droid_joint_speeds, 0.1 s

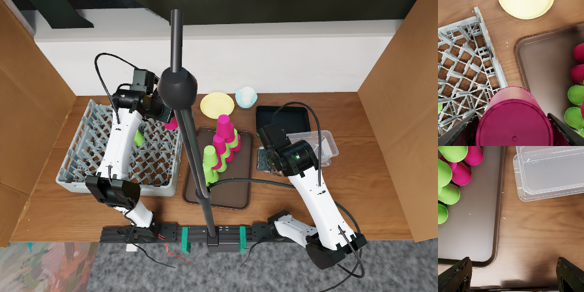R joints 29 60 83 -90 13 29, 182 -198 299, 44 -2 -90, -7 -100 -1, 60. L joints -10 93 109 -74 10 12, 374 166 321, 49 -23 -84, -40 -92 2, 47. Camera -180 -34 1010, 51 1 -86, 0 -100 -2

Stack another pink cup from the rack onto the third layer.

[0.00, 0.00, 0.00, 0.00, 0.00, 0.00, 0.33, -0.97, -0.16, 0.19, -0.35, -0.38, -0.60, 0.60]
